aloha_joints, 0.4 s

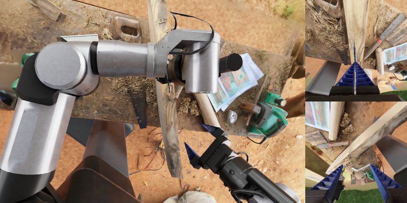R joints -91 -72 72 -114 -109 68 51, 322 -95 279, -5 28 -96, -98 -17 0, 87. L joints -69 42 -47 -78 84 95 -12, 401 100 192, -12 -17 -98, 82 -57 0, 6. Camera 343 301 811, -7 -34 -94, 72 -67 19
[-1.213, 0.737, -0.812, -1.359, 1.460, 1.658, -0.209, 0.06, -1.580, -1.254, 1.258, -1.984, -1.910, 1.193, 0.893, 0.84]

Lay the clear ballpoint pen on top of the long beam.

[-1.186, 0.701, -0.839, -1.303, 1.422, 1.605, -0.168, 0.00, -1.580, -1.254, 1.258, -1.984, -1.910, 1.193, 0.893, 0.85]
